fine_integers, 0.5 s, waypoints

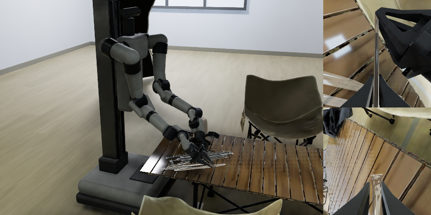R 571 -260 70, 88 -5 -48, -45 -43 -78, 15. L 501 -192 63, 28 -77 -57, -51 -62 60, 7. Base. Camera 868 -1673 875, -34 88 -34, 93 36 0
57055,-26035,7009,-19590,12725,-12044,1469,50069,-19165,6311,21944,-4617,6254,654,0,0,0

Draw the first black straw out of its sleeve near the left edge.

56693,-25103,6809,-19630,12741,-11962,1419,50275,-19325,6506,21962,-4619,6233,0,-3,-9,-4
